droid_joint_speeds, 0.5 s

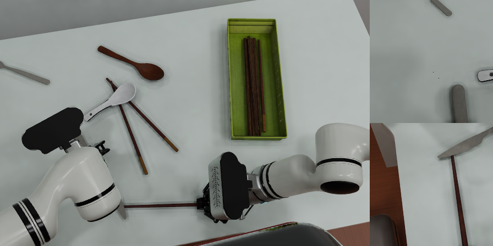R joints 31 90 -155 -96 50 36 -12, 239 -36 14, 11 49 -86, 98 -21 0, 6. L joints -42 -107 145 78 -14 -73 -95, 400 176 15, 48 16 -86, 32 -95 0, 15. Camera 110 33 781, 37 -9 -92, -24 -97 0

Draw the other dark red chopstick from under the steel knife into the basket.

[-0.02, -0.44, 0.12, -0.51, 0.12, 0.12, 0.12, 1.00, 0.00, 0.00, 0.00, 0.00, 0.00, 0.00, 0.00, 1.00]
